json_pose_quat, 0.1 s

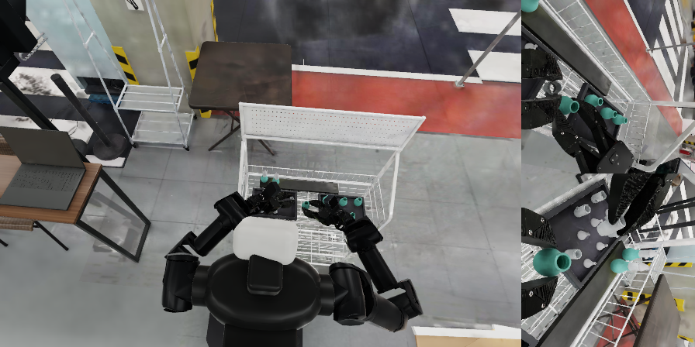R 447 -191 104, 54 61 -58, 75 -66 0, 37. L 445 -114 175, 44 -73 -53, -86 -51 0, 18. Camera -101 12 1335, 50 2 -87, 7 -100 2
{"right": {"position": [0.447, -0.191, 0.104], "rotation": [0.187, -0.810, -0.367, -0.417], "gripper": 0.037}, "left": {"position": [0.445, -0.114, 0.175], "rotation": [0.238, 0.762, -0.432, 0.421], "gripper": 0.018}}

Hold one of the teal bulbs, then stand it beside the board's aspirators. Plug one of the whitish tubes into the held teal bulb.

{"right": {"position": [0.449, -0.165, 0.103], "rotation": [0.207, -0.791, -0.407, -0.407], "gripper": 0.000}, "left": {"position": [0.446, -0.114, 0.177], "rotation": [0.238, 0.761, -0.432, 0.422], "gripper": 0.000}}
